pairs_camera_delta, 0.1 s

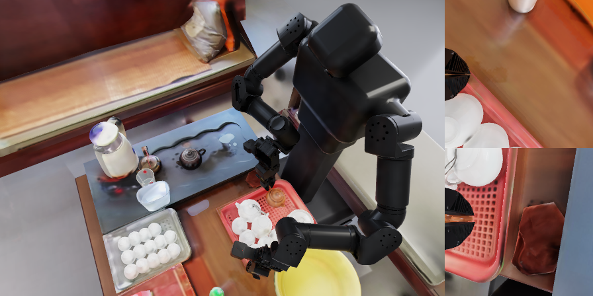R 193 162 1243, 13 70 70, 82 -47 32, 8. L 105 453 1113, -24 48 84, 29 -79 53, 0. Camera 1223, 0 -55 -83

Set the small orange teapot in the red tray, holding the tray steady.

R: position x=+11 y=+12 z=+4 rotation rx=+0.1 ry=+4.0 rz=+4.9 grip=-8 | L: position x=+2 y=+0 z=+5 rotation rx=+0.2 ry=+0.4 rz=-0.2
